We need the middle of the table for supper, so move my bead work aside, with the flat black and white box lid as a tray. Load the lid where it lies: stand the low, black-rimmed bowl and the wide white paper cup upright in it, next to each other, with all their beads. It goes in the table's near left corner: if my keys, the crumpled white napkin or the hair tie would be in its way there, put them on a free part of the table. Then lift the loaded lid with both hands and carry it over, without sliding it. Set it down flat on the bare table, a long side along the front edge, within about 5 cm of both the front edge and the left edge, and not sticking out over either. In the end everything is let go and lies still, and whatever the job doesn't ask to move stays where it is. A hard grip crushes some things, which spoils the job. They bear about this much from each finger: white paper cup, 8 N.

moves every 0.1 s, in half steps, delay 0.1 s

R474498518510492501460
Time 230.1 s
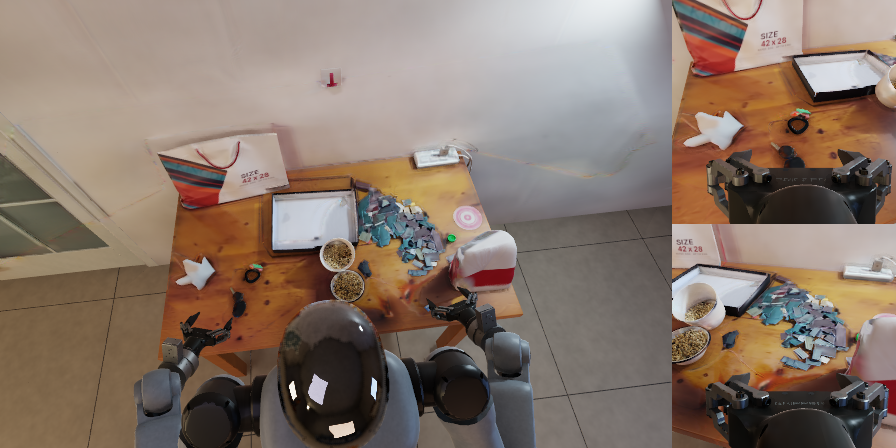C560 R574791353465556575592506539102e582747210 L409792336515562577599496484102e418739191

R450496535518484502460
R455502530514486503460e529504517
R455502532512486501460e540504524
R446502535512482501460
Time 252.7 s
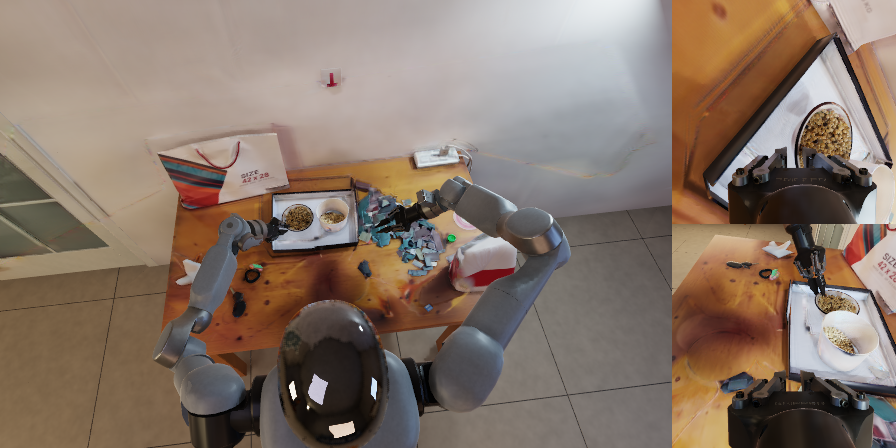C560 R528795411422562492485494599017e606692344 L454819427543577547547437561019e394761302

hold
hold
L488474483
L473448465
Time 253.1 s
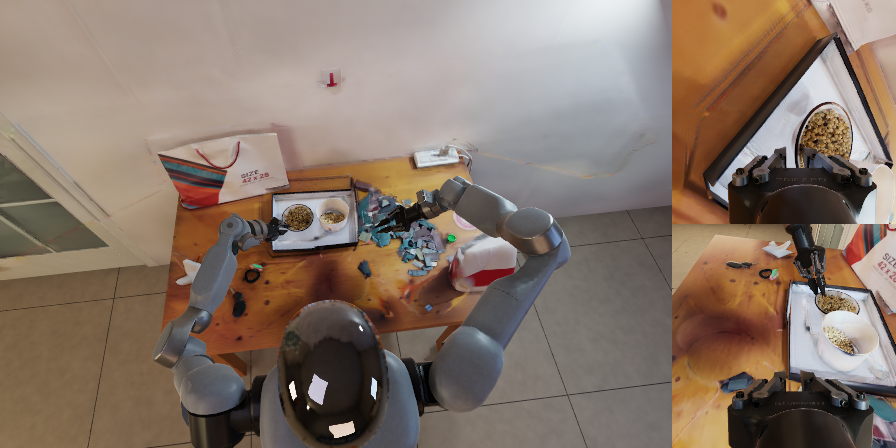C560 R528795411422562492485494599017e606692344 L454818426543578546547437562019e393760301

L454446457501504506500
L452458455503510512500
L454468451501512514500
L467478465501508510500
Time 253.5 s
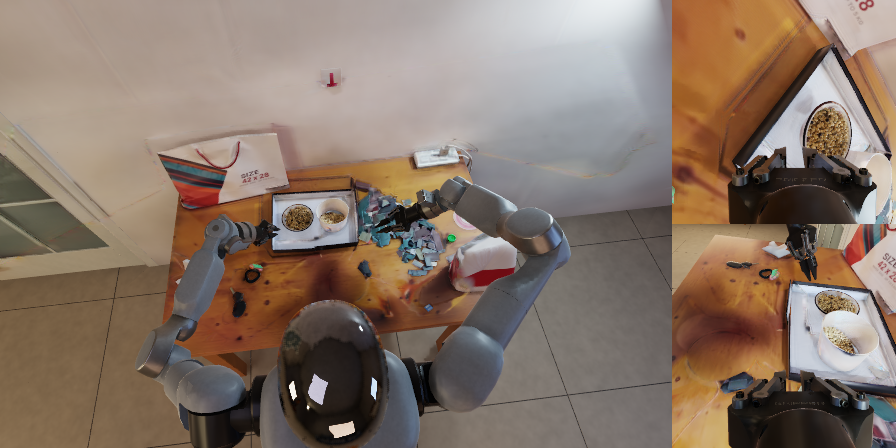C560 R528795411422562492485494599017e606692344 L445810418540580545553440560020e385757295

L469486469501508510500
L462494460501510512500e456464474
L452492457501510514500e448454471
L454492457501512514500
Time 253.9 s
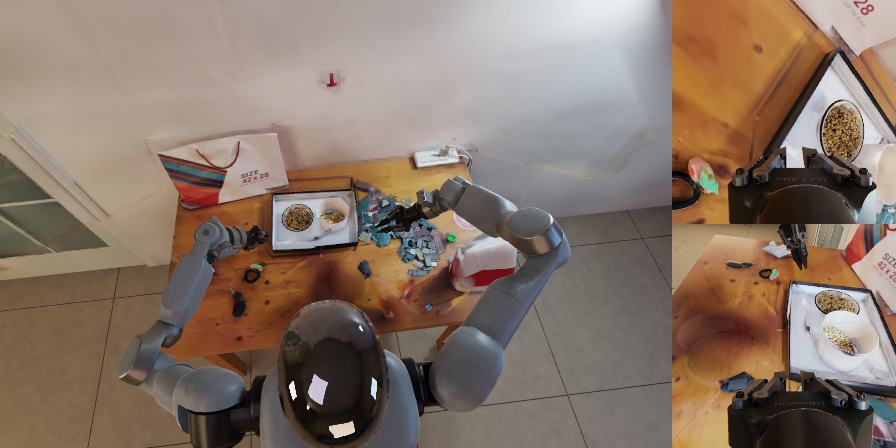C560 R528795411422562492485494599017e606692344 L437808410536583543561444556020e378752290

L460492460501512514500
L454498457501512514500
L454498457501512514500
L452498457500510516500e461448468
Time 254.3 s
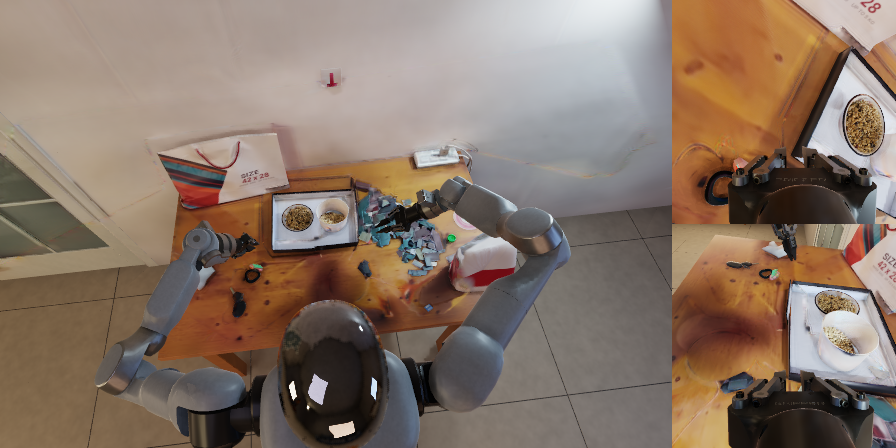C560 R528795411422562492485494599017e606692344 L428808402531586540571451551019e370744284

L454498457500510516500e461442470
L454498457500512516500
L454498457501512514500
L454500457501512514500
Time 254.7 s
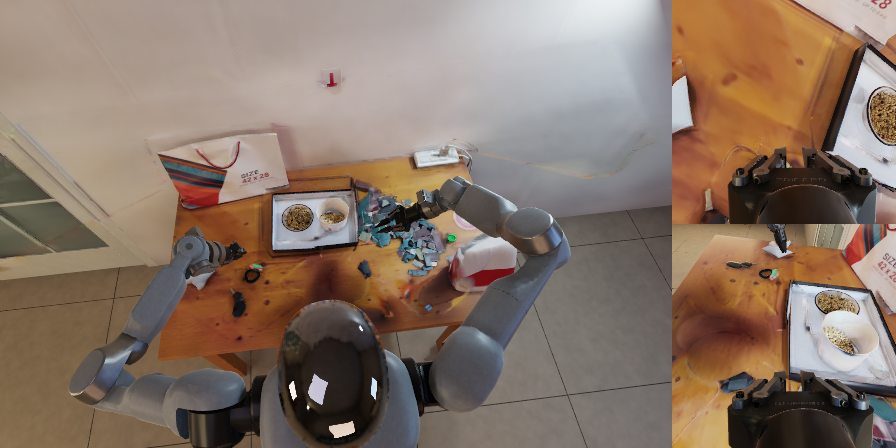C560 R528795411422562492485494599017e606692344 L417808392524589539580460544019e363733277

L454500457501512514500
L456498458501510514500e475438471
L454498457501510514500e475434471
L452498457500512516500
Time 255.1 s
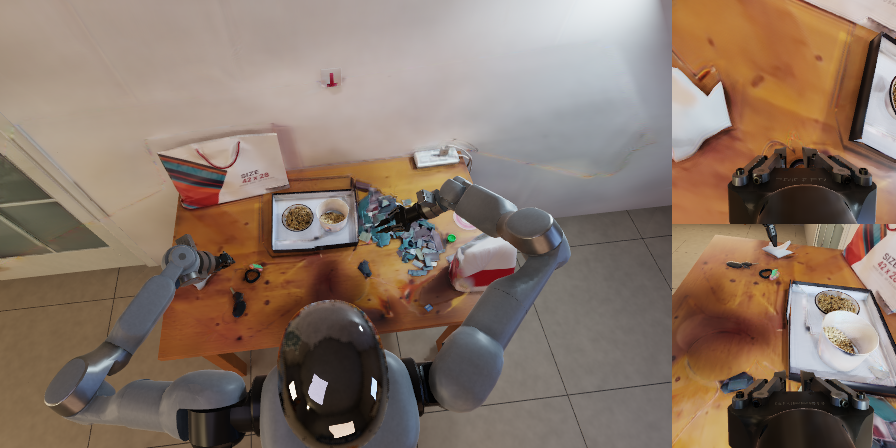C560 R528795411422562492485494599017e606692344 L407809383517591538587468538019e358723270

L454498457498512516500
L456500454499512514500
L456500456501512514500
L454502453498510516500
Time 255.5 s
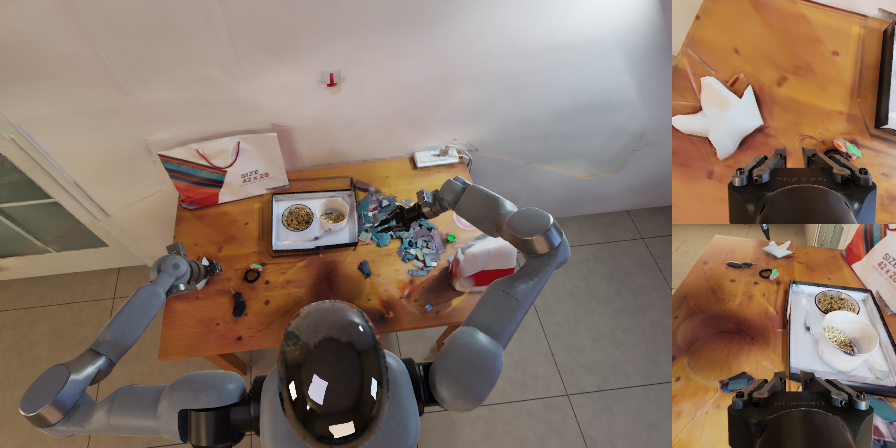C560 R528795411422562492485494599017e606692344 L399809376511592537592476531019e356714265

L456502456499510514500
L456502458501512514500
L452504457501510514500
L460504458499510514500
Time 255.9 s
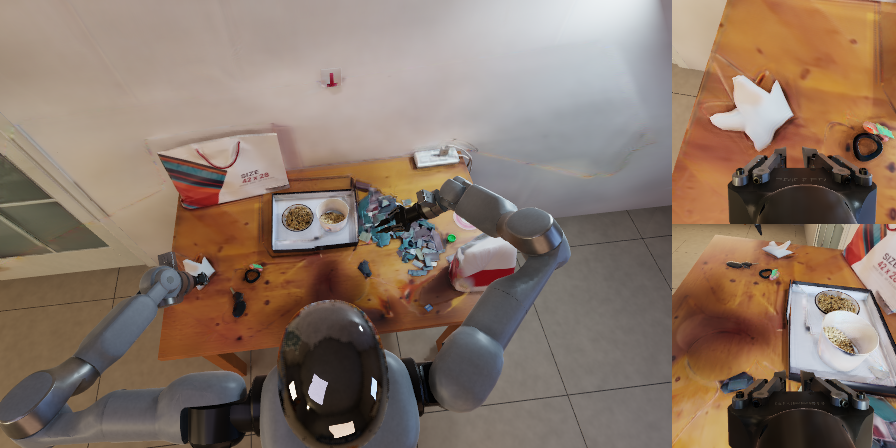C560 R528795411422562492485494599017e606692344 L389810368504593537596486524020e354703260

L473502471499506510500
L482510482499506506500
L479518488499506506500
L475520488499504508500
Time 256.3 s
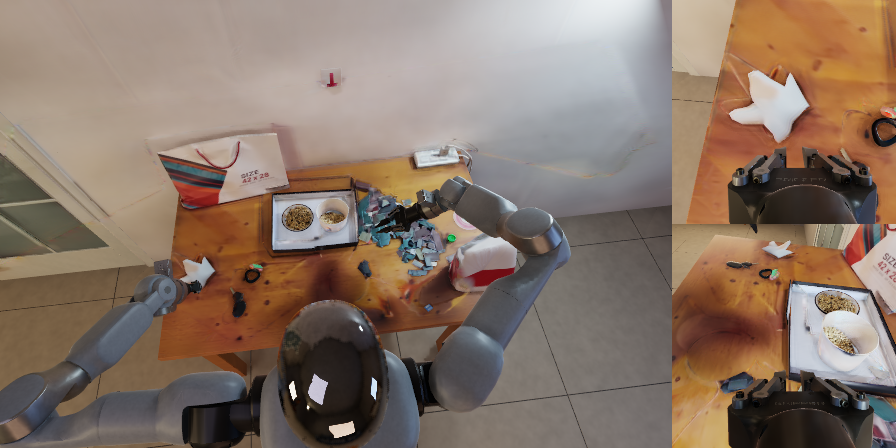C560 R528795411422562492485494599017e606692344 L383812362500593537598493518020e354696258

L477516492499504506500
L483512492500504504500
L483510492
L485510493500500504500
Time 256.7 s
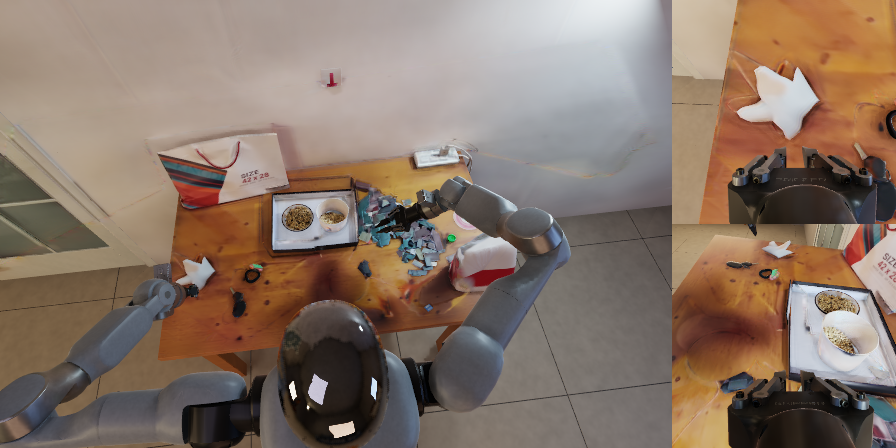C560 R528795411422562492485494599017e606692344 L380815361498593537599496516020e354696258

L484508495499502506500
L486508495
L488508495500502504500
L492506495
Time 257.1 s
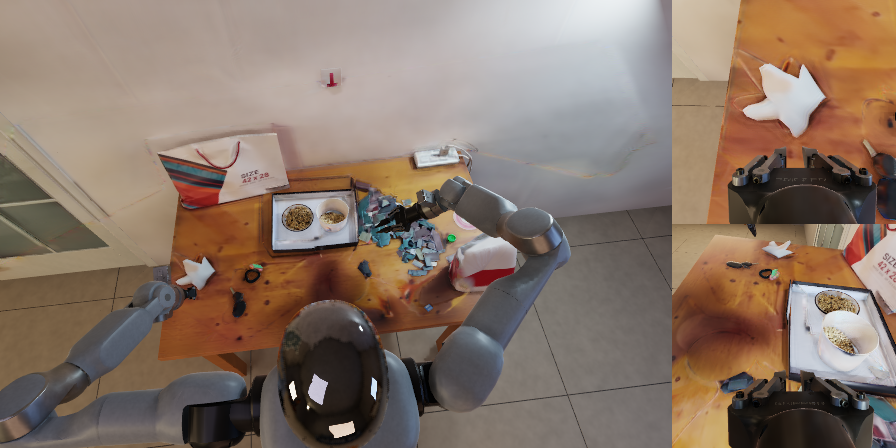C560 R528795411422562492485494599017e606692344 L377816360496593537599499514020e354696258

L496504498
hold
hold
hold
L498500498500500500540
